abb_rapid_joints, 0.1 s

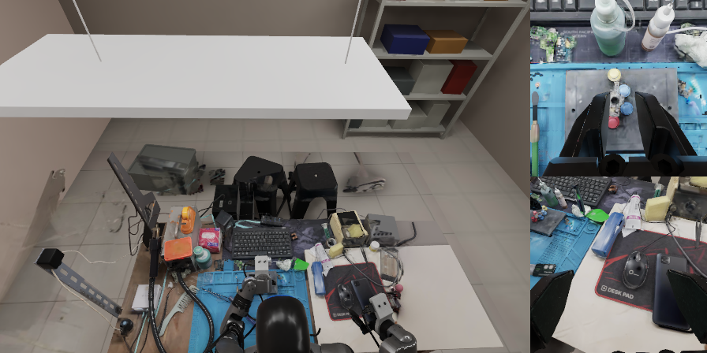R joints 13 -35 -70 -49 14 76 84, 161 -276 187, 75 32 -58, 36 -93 -5, 82. L joints -47 12 -18 2 -90 61 90, 325 43 51, 53 1 -85, 0 -100 -1, 21. Camera -96 58 1098, 68 -4 -73, -4 -100 1
T_ROB_R: MoveAbsJ [13.3,-35.4,-70.1,-49.1,13.7,76.3,84.0], vmax, fine, tool0;
T_ROB_R: g_MoveTo 81.8;
T_ROB_L: MoveAbsJ [-46.9,11.9,-18.5,1.9,-90.3,61.5,89.8], vmax, fine, tool0;
T_ROB_L: g_MoveTo 21.3;

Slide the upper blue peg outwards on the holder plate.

T_ROB_L: MoveAbsJ [-46.8,11.8,-18.5,2.1,-91.0,61.7,89.9], vmax, fine, tool0;
T_ROB_L: g_MoveTo 20.6;
